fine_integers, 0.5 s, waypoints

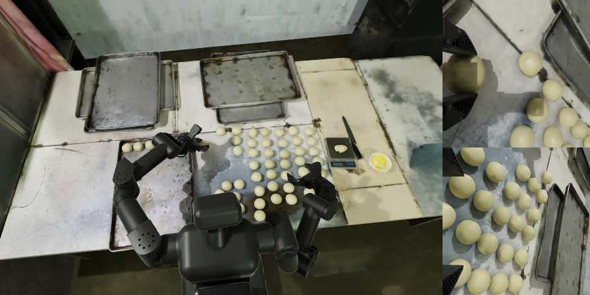R 378 -438 139, 76 31 -57, 38 -92 0, 108. L 609 39 75, 41 -50 -76, -77 -64 1, 55. Camera -122 -14 1347, 48 -3 -88, -9 -100 -1
37823,-43836,13912,-25832,-5178,-13538,10800,60885,3882,7490,24398,-11496,8928,5493

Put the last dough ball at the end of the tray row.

37823,-43836,13912,-25832,-5178,-13538,10800,67382,15935,5341,23398,-12924,8592,5228
